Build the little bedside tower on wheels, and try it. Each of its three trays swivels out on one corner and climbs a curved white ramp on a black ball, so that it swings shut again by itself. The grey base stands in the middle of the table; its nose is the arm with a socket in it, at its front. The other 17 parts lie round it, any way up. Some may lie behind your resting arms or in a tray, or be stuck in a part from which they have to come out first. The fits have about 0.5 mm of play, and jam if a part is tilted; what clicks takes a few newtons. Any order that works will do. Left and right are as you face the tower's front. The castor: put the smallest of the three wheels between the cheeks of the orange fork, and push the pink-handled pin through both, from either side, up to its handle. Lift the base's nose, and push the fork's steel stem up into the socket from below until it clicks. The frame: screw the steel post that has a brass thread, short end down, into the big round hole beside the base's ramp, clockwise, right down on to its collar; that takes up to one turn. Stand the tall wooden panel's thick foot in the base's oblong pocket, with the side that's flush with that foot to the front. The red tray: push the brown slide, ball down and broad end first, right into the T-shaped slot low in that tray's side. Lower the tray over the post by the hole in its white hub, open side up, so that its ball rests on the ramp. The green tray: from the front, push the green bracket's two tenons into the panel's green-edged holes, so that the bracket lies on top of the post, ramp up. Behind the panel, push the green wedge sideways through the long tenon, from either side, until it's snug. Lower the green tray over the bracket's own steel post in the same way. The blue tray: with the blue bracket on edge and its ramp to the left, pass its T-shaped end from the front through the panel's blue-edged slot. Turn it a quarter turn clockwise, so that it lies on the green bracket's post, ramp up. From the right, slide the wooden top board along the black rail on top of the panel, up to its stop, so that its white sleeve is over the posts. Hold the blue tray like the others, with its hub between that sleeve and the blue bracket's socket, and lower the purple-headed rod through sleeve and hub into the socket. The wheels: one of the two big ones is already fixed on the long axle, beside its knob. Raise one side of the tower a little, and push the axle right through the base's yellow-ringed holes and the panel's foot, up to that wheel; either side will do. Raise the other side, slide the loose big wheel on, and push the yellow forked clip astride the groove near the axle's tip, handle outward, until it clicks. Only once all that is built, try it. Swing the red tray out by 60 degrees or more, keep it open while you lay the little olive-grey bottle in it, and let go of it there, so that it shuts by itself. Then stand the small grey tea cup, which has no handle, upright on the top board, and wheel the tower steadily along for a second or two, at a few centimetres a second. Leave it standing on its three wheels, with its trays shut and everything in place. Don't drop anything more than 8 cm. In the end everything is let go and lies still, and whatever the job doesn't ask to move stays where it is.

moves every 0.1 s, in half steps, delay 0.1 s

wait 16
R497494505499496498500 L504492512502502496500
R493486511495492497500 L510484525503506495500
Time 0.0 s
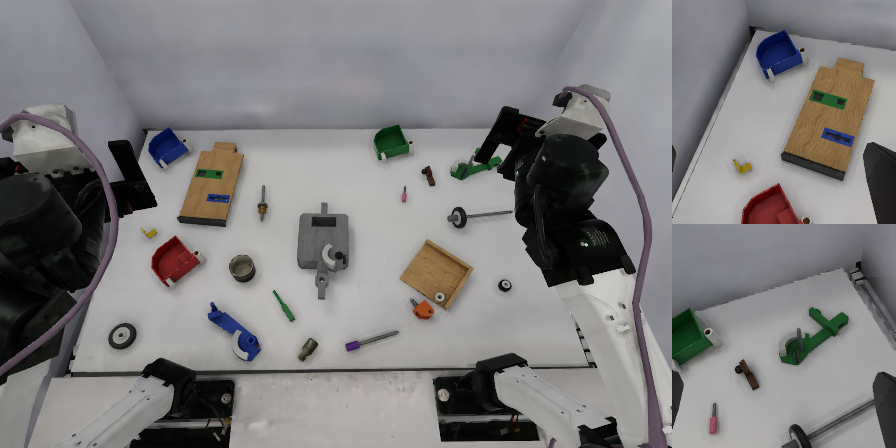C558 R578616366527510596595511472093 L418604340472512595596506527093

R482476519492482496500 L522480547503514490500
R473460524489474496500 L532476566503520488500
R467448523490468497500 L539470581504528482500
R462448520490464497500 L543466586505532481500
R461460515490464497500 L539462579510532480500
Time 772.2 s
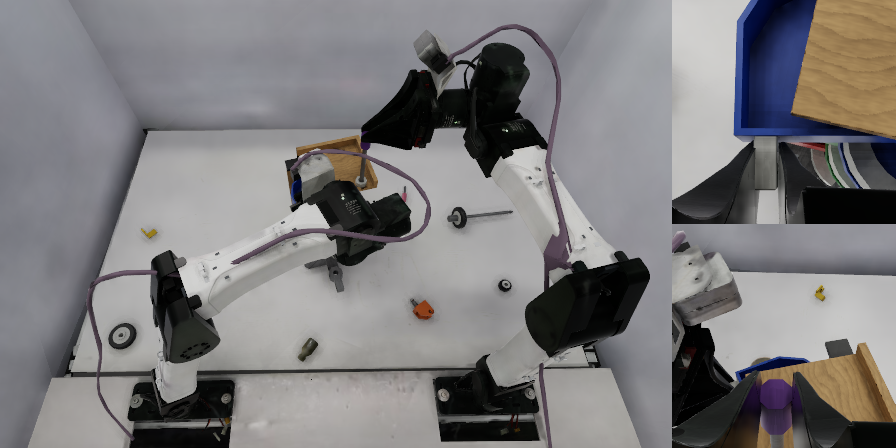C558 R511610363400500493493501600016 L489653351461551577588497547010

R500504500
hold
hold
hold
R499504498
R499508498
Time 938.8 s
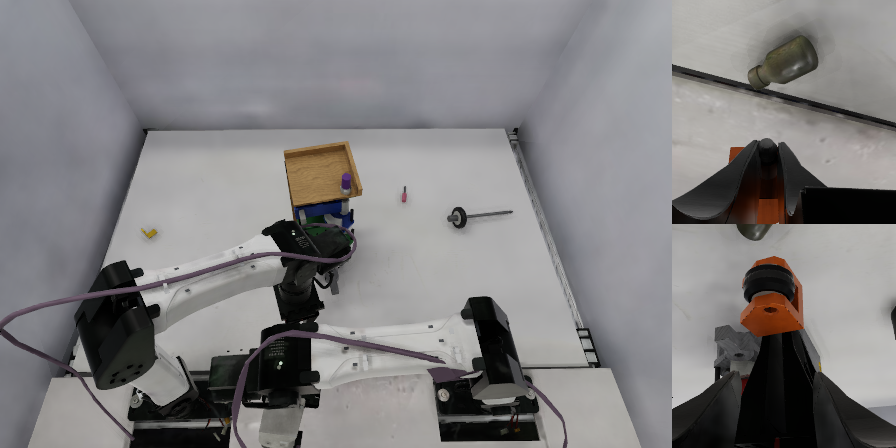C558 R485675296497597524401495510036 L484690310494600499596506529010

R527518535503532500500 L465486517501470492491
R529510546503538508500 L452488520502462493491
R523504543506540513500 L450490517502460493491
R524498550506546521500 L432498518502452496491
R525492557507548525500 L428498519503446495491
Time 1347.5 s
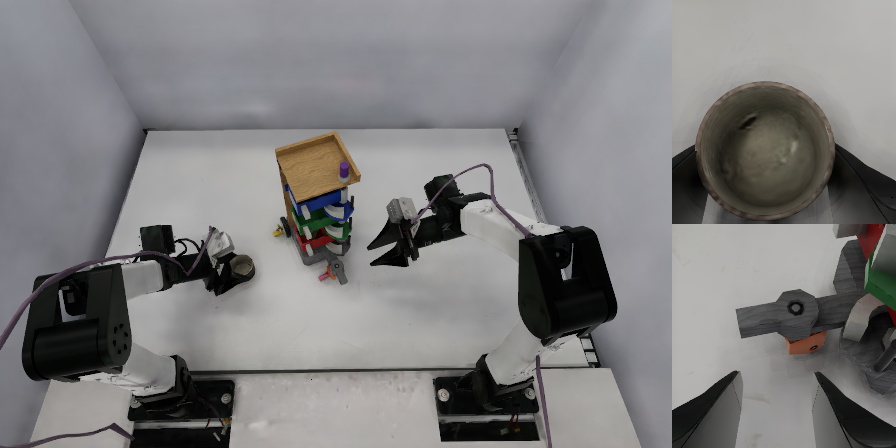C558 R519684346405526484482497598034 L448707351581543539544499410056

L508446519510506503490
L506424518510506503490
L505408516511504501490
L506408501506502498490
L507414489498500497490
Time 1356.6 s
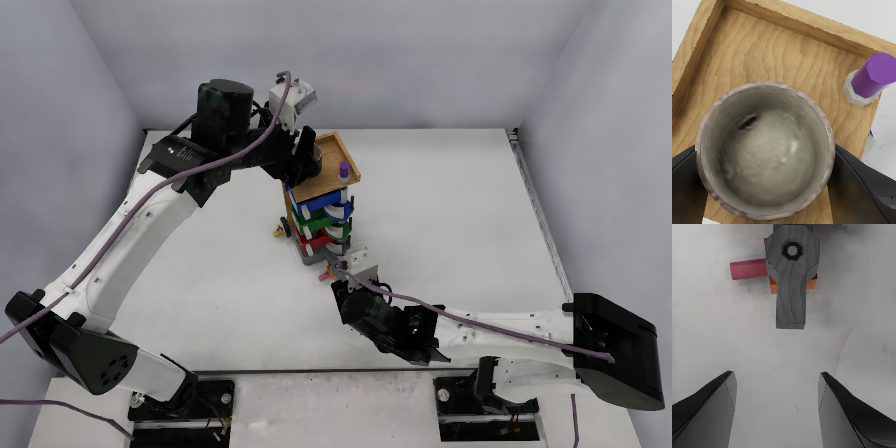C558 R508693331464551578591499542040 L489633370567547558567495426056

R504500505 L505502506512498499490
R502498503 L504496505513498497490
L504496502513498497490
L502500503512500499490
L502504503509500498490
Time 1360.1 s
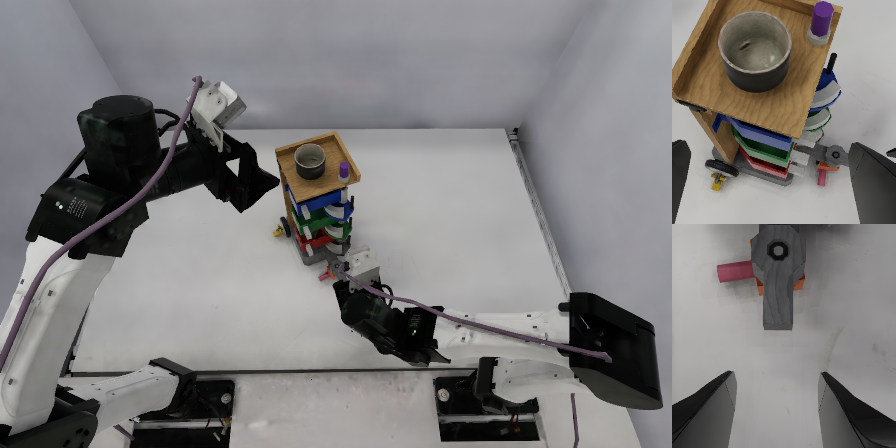C558 R509694331466549580592499540040 L472614350572531562565500424078

R495516519500498497500 L469482422507522489500
R494522525 L472492425504520492500
R492528529 L472492420504522489500
R491530527499496496500 L474494419504524489500
R487524523499494496500 L477498429501522492500
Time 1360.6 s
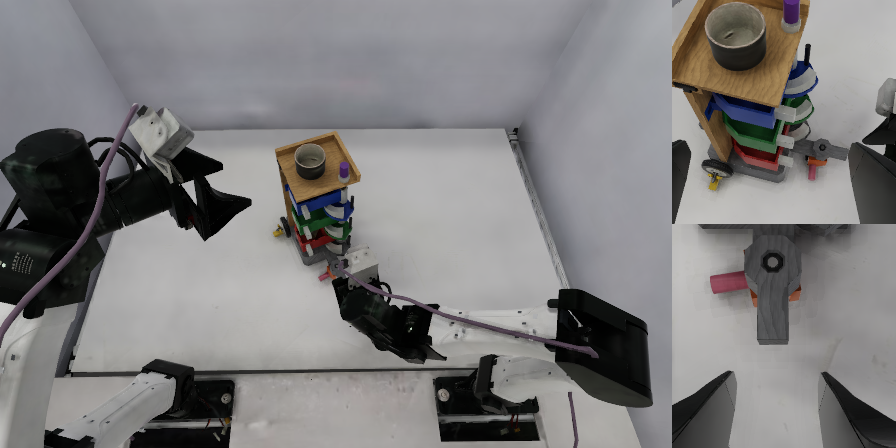C558 R508696334467549581592499539040 L464609337577520560561502421078

R475510530501494502500 L492502448498520494500
R468500533502494503500 L508508468495520497500
R466492532504494505500 L512516486490516497500
R464492531504494505500 L508512497489510499500
R462490533502494506500 L505504503490506500500
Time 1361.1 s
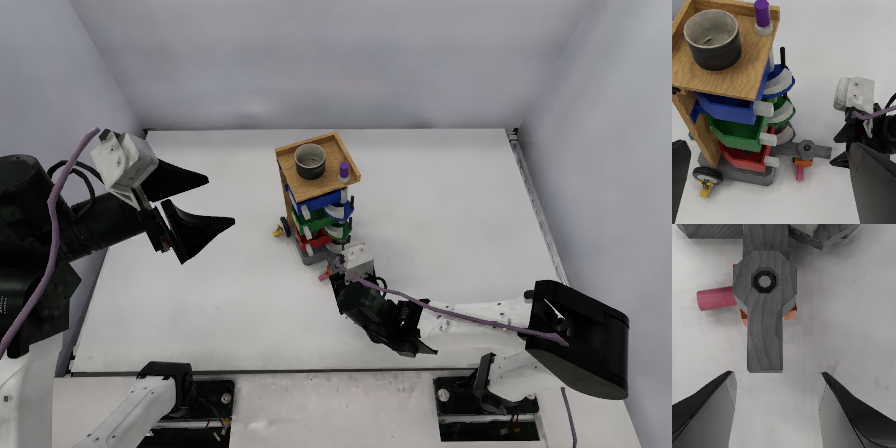C558 R507699338468549581592497538040 L461606329582513556556505417078

R465488530502494506500 L504504505490506500500
R471490528501494504500 L504502505492506499500
R473490524501494504500 L503502500493506501500
R473490521502494503500 L502500496494504499500
R475490517502494503500 L502500496496504501500
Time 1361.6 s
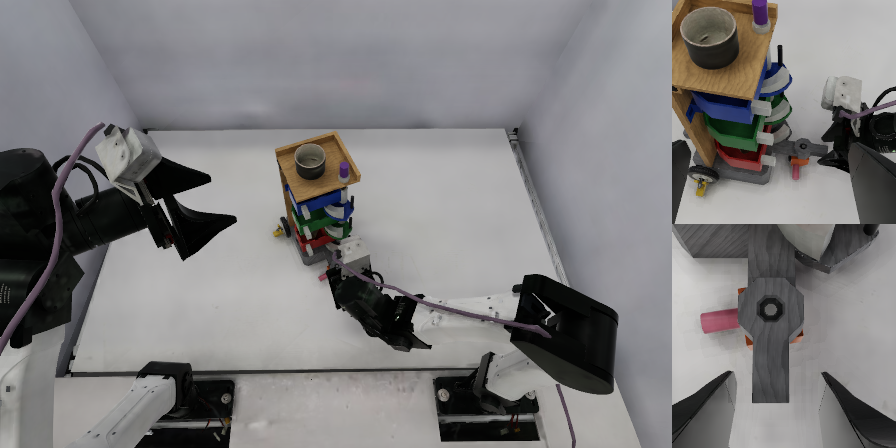C558 R505700341467548581592499539040 L462606330582515555555502417078

R479492512501494502500 L502500496496504501500
R483496508 L502500496496504501500
R488500504 L502500496496504501500
R493504501499496498500 L502500496496504501500
R496508498 L502500496
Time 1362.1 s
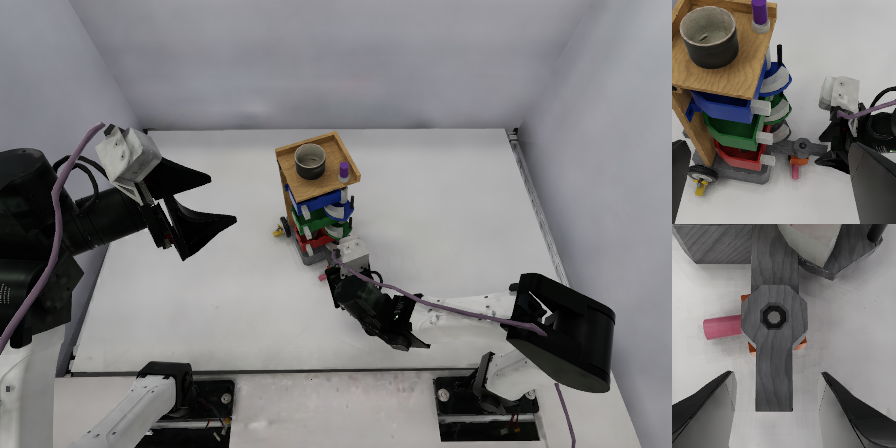C558 R504700342466548581592499539040 L462606330582515555555502417078

R497510500 L502500496
R498510501
R498510501
R498510501
R498510501
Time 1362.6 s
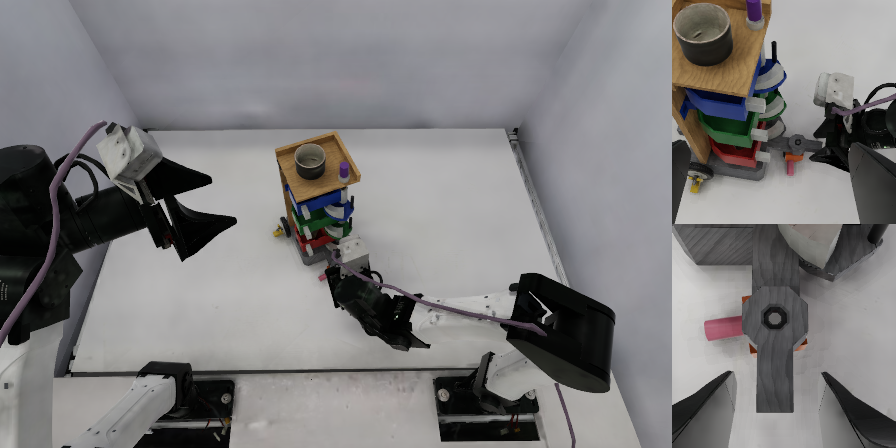C558 R504700342466548581592499539040 L462606330583516553554501416078

R498510501
R498510501
R500510503
R498510501
R497508500
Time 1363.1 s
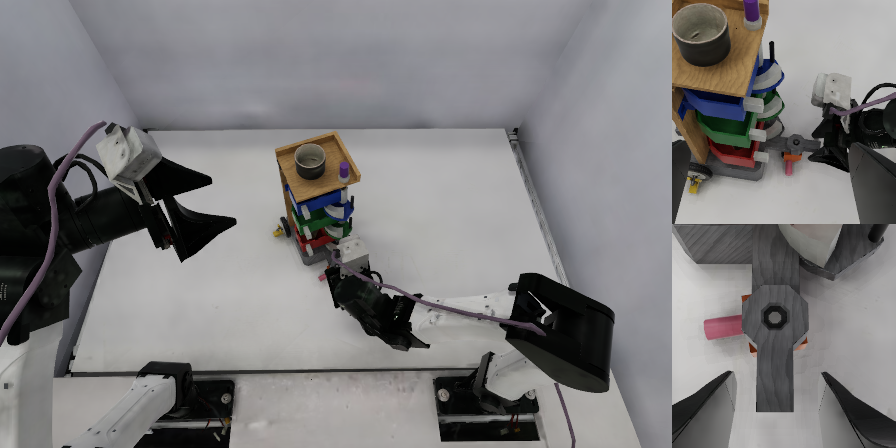C558 R504700341466548581592499539040 L462606329583516553554501416078

R497504500
R497504500
R497504500
R497504500
R497504500
R497504500
R497504500
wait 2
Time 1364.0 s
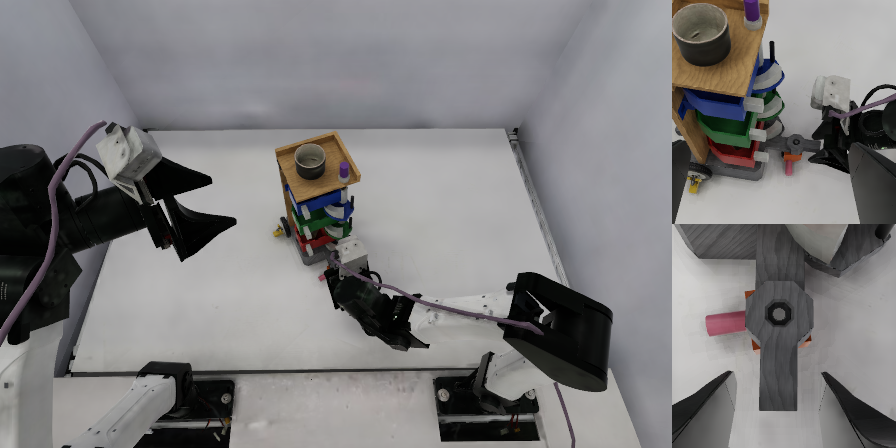C558 R504701341466549580592498540040 L462606329583516553554501416078

hold
hold
hold
R501498502500502500484
R501498502500502500484
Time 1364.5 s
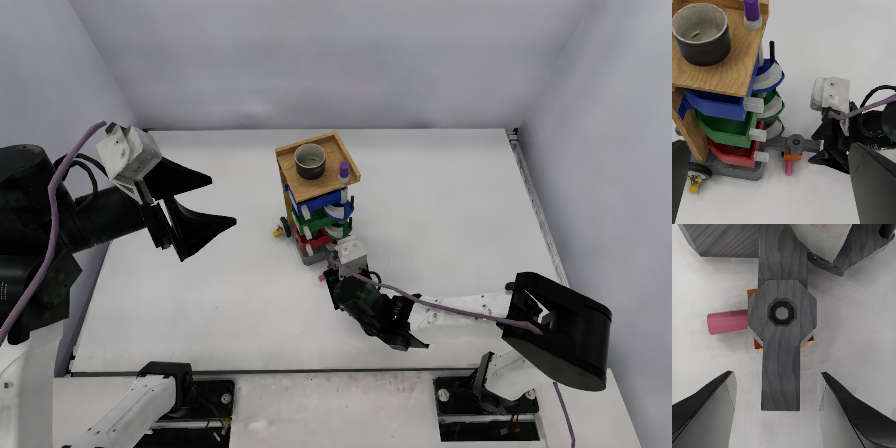C558 R504701341465549580591498541039 L462606329583516553554501416078

R501498502500502500488
hold
hold
hold
R501498502500500500476
R501498502500500500476
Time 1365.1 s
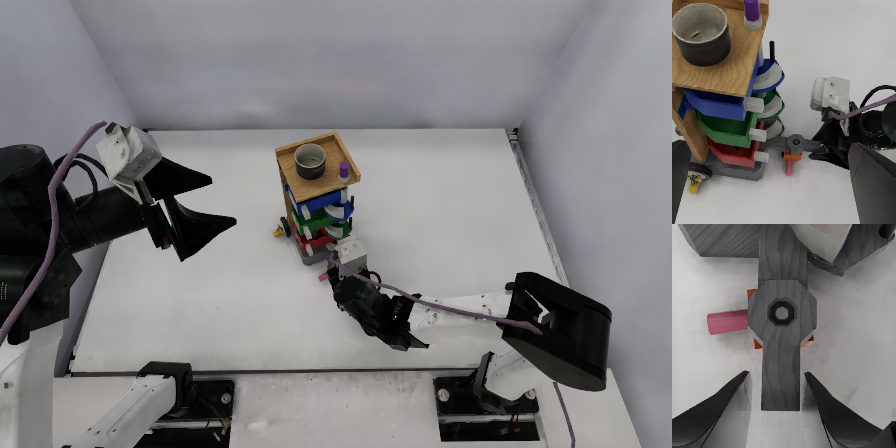C558 R504701341465549580591498541021 L462606329583516553554501416078

R500498500500500500485
R500498500500500500485
R497498500500500500485
R507500492
R516504485499502498490
R517504479
R521506475
R523506471
R525506470
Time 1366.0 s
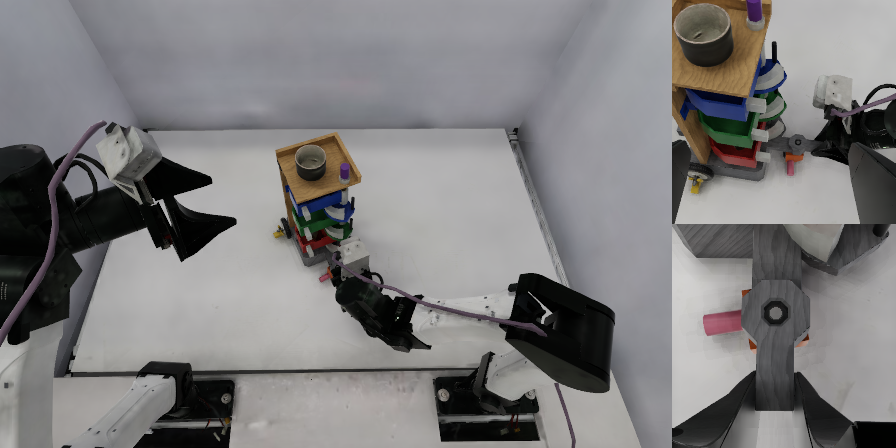C558 R505701340465549580592499540016 L462606329583516553554501416078

R524506469
R524508469499502493490
R522508467499502493490
R522508467501502494490
R524508466499502493490
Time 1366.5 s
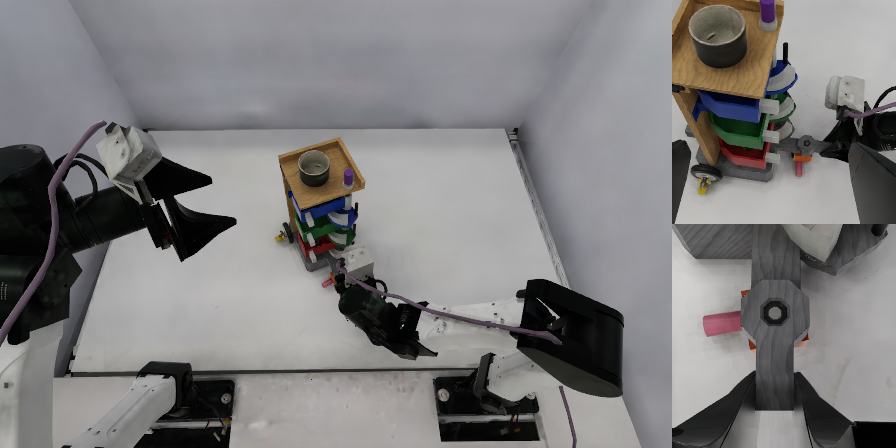C558 R507701337466548581592499539016 L462606329583516553554501416078

R526508465499500493490
R524508466498500494490
R525508467498500494490
R525508467498500494490
R525508467499500493490
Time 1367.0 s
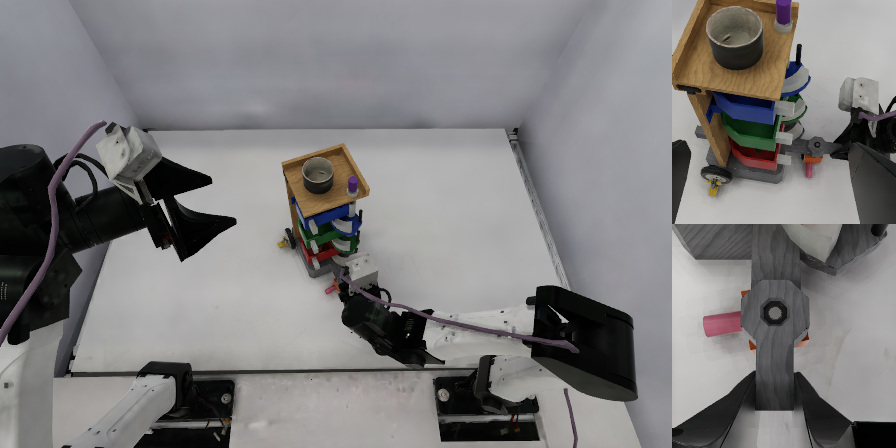C558 R508701333466548581592499539016 L462606329583516553554501416078

R525508467499500493490
R524508469498500494490
R524508469499500493490
R524508469499500493490
R525508467499500493490
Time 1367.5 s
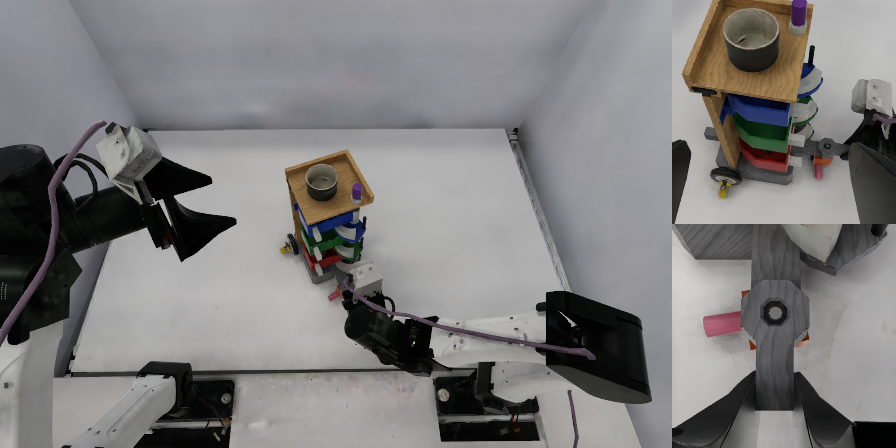C558 R510701329466548581592499539016 L462606329583516553554501416078

R525508467499500493490
R526508469499500493490
R525508470499500493490
R523508471499500493490
R525508473499500493490
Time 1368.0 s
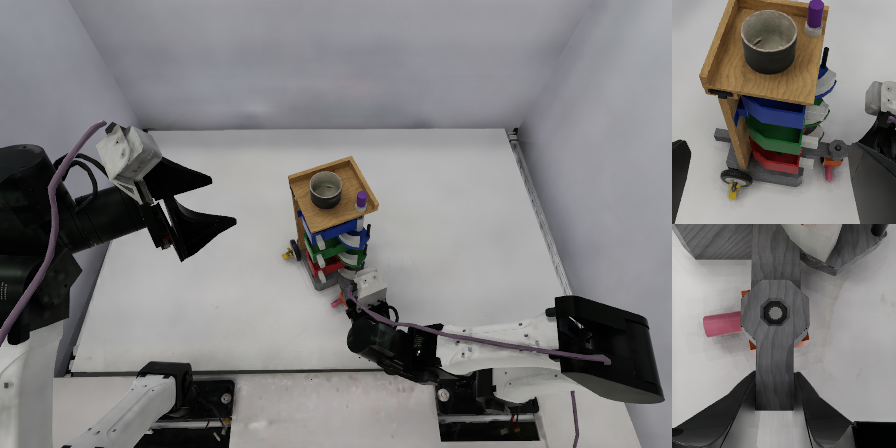C558 R512701325466548581592499539016 L462606329583516553554501416078

R523508477499500493490
R521508481501500494490
R519508488499500493490
R511506491
R505504493499498496490
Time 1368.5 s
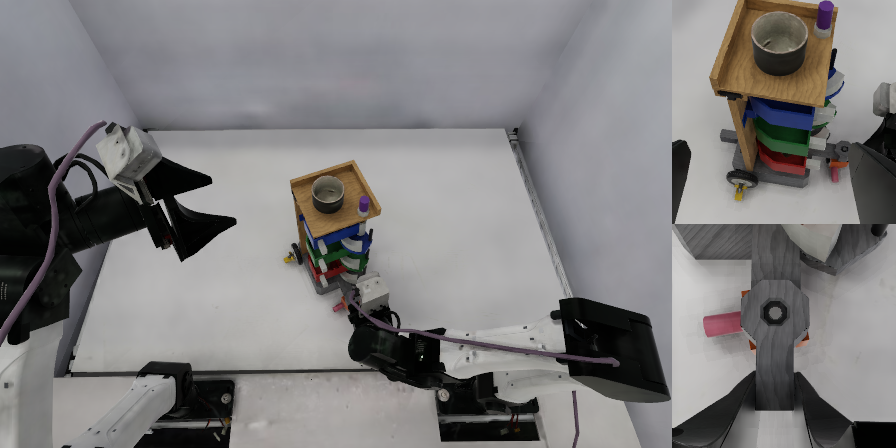C558 R513701322466548581592499539016 L462606329583516553554501416078

R502504493
R504504492
R504504492
R504504492
R504504492
R502504493
R502504493
R502502493
R502504493
R503504495
R502502493
R502502493
R502504493
R502502493
R502502493
R502504493
R502504493499498496528
R503504495499498496528
R502502493499498496525
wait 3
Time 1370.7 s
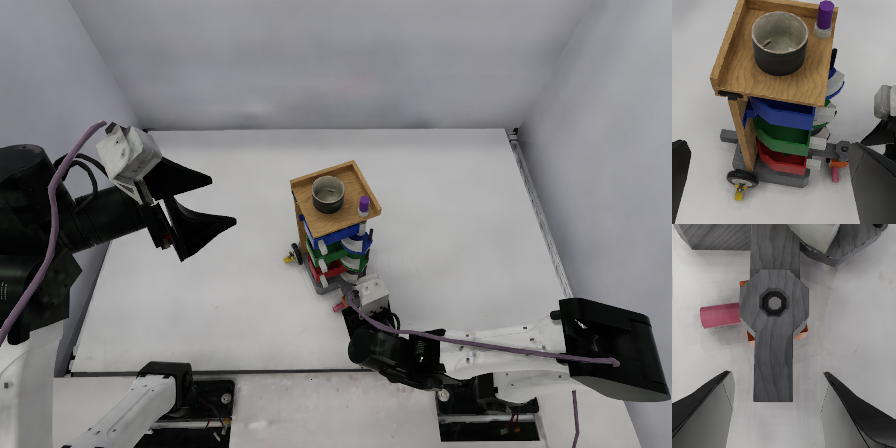C558 R513702322467549580592497540042 L462606329583516553554501416078

R497496500
R497480490501500504500
R497462480502500506500
R502442470502502509500
R508426471503504510500
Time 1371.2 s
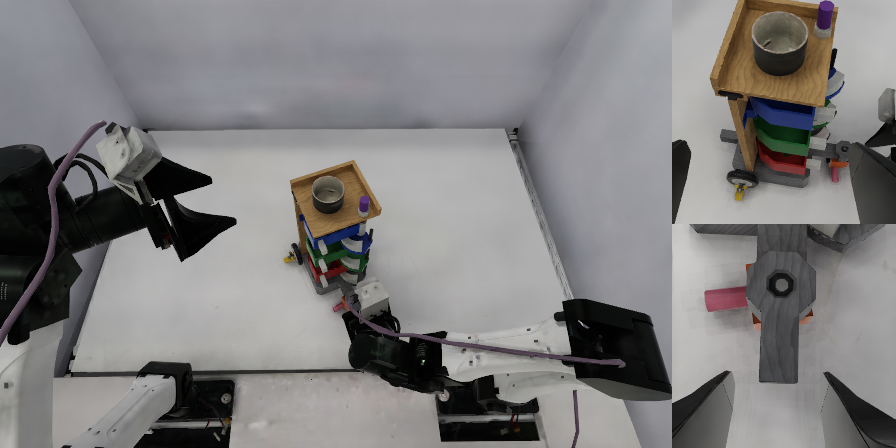C558 R513701319465550579590497542042 L462606329583516553554501416078

R521420475505508506500
R534422478506508501500
R544410498510506500500
R550398519514504499500
R551388529518498501500
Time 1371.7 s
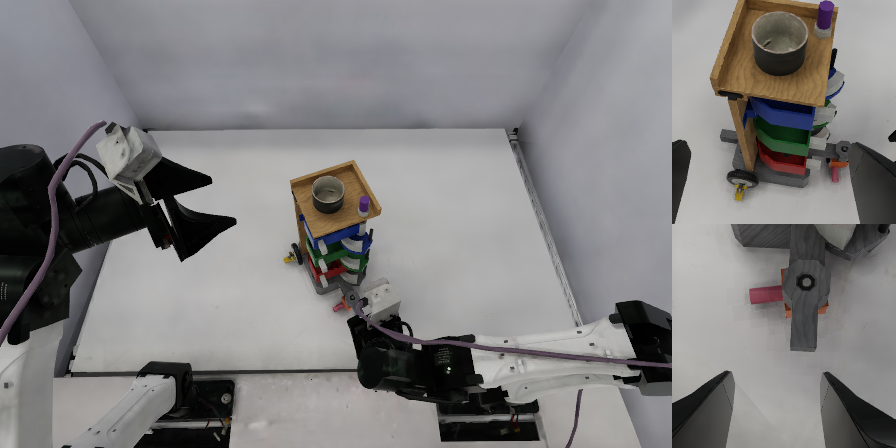C558 R514685313459547578589503545042 L462606329583516553554501416078

R542382528518492501500
R538384529522490498500
R533386525522488498500
R530388522520484497500
R526388520520482497500
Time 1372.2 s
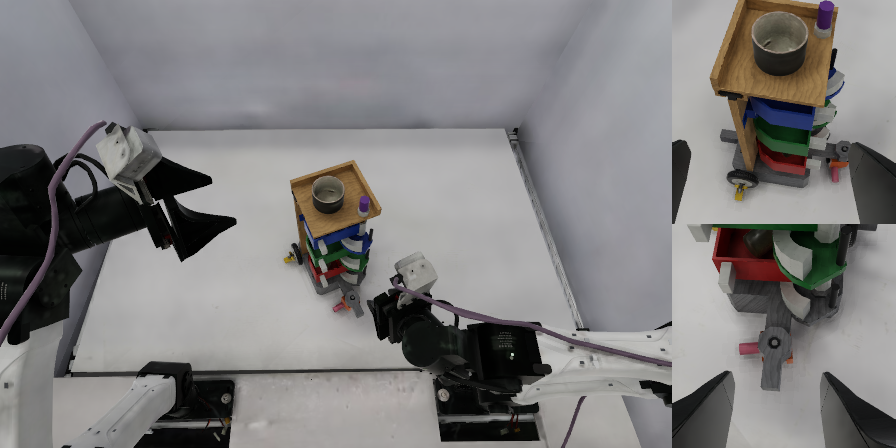C558 R520662317453535581587505548042 L462606329583516553554501416078

R525384519520482500500
R521384517520480500500
R520386515521480501500
R518384514520478502500
R511386514520478502500
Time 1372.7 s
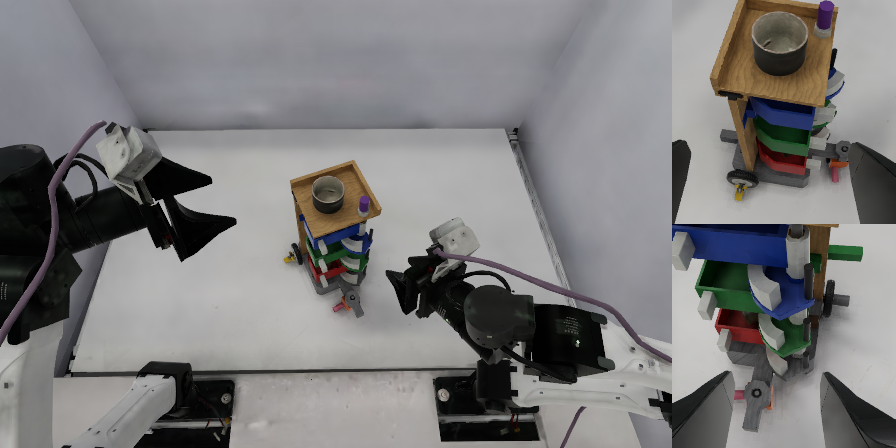C558 R526639321446523581584504555042 L462606329583516553554501416078

R503390513519476498500
R494426505515478496500
R486464498509480495500
R483492495505486496500
R490494500506492501500
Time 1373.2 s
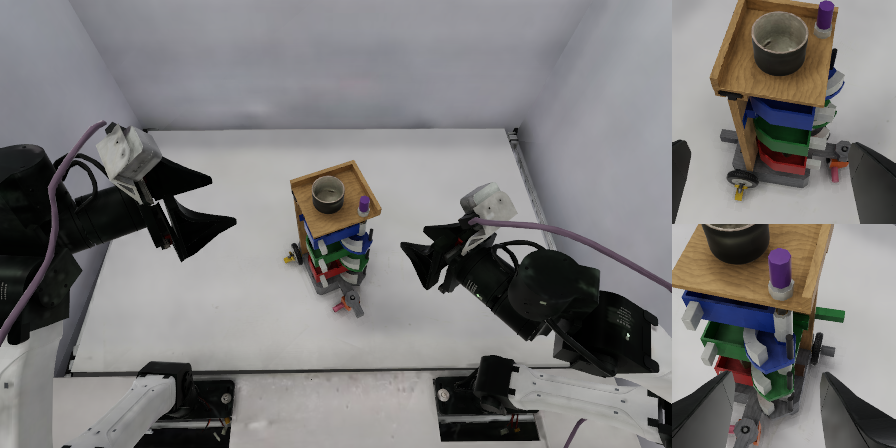C558 R529624324440515578579501561042 L462606329583516553554501416078

R492492503504496502500
R492492503
R492492503
R492492503
R492492503
R492492503
R492492503
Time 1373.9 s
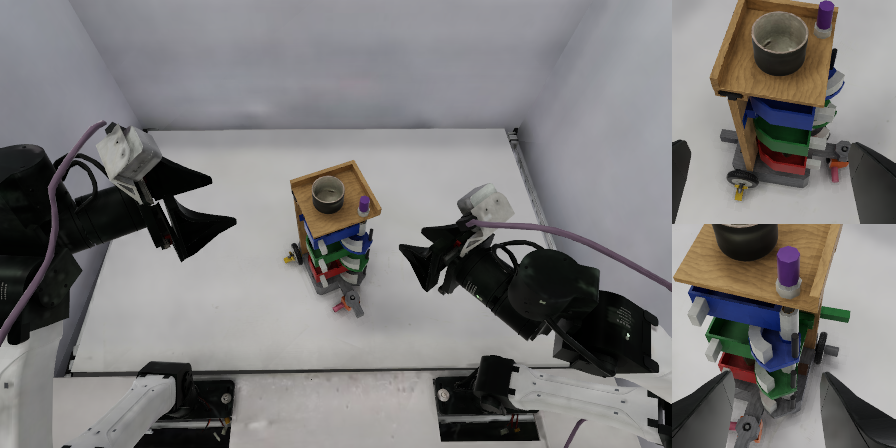C558 R528624323439516577578500562042 L462606329583516553554501416078

R494492502
R494492502
R494496502
R497496502
R497498502
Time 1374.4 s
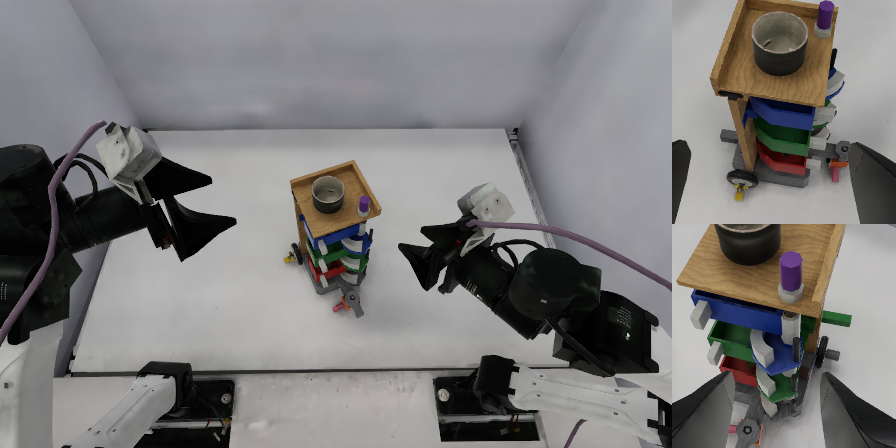C558 R528623324438515577578500563042 L462606329583516553554501416078

R497498502
R497498502
R497498502
R497498502
R497498502
R497498502
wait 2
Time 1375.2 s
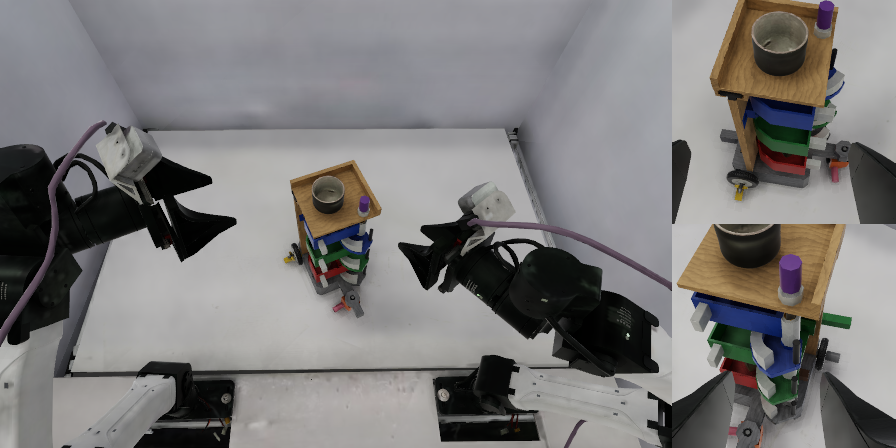C558 R528623324438514577578500563042 L462606329583516553554501416078

hold
hold
hold
R497504500
R497506500
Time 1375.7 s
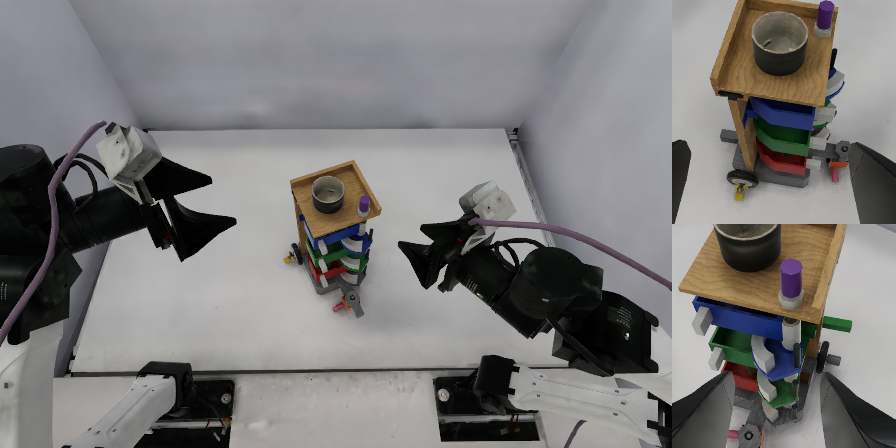C558 R528622324438513577578500563042 L462606329583516553554501416078

R500504500
hold
hold
hold
hold
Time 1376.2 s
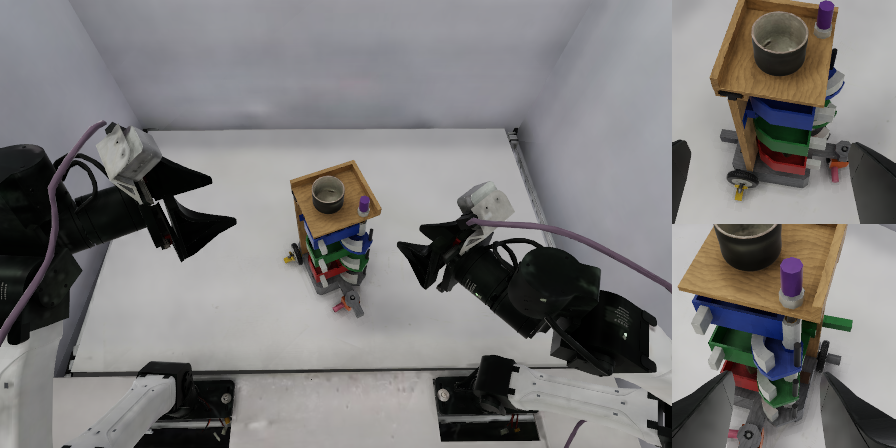C558 R528623324438514577578500563042 L462606329583516553554501416078

hold
hold
hold
hold
hold
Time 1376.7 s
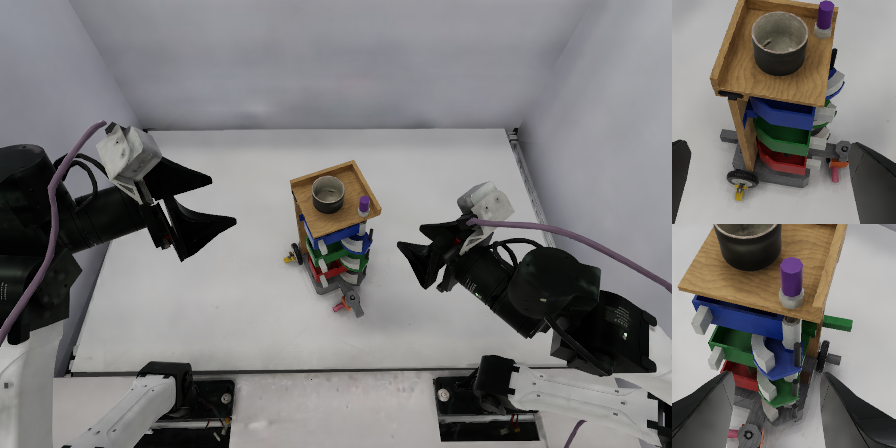C558 R528623324438514577578500563042 L462606329583516553554501416078

hold
hold
hold
hold
hold
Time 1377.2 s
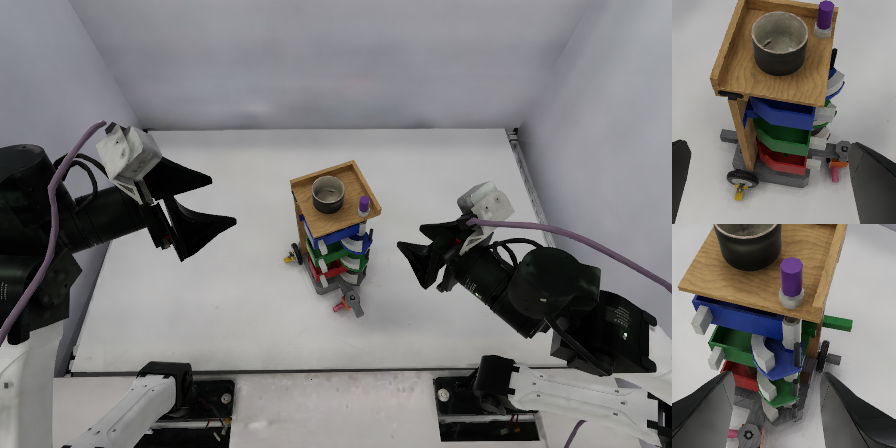C558 R528623324438514577578500563042 L462606329583516553554501416078

done
